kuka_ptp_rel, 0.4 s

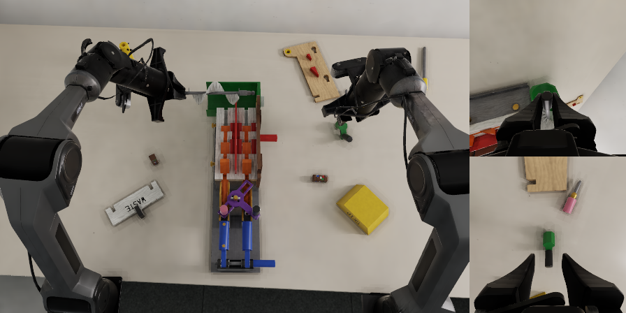R joints 8 119 -92 3 63 -9, 420 -230 78, 4 2 -100, 25 -97 -1, 37. L joints -5 117 -85 -38 52 -70, 449 172 111, 25 -49 -83, 97 5 26, 13. Camera -3 12 840, 38 3 -93, 5 -100 -1

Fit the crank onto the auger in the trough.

R: PTP_REL {A1 0.02, A2 0.04, A3 -0.11, A4 0.00, A5 0.10, A6 -0.02}
R: GRIP(37.2)
L: GRIP(0.0)
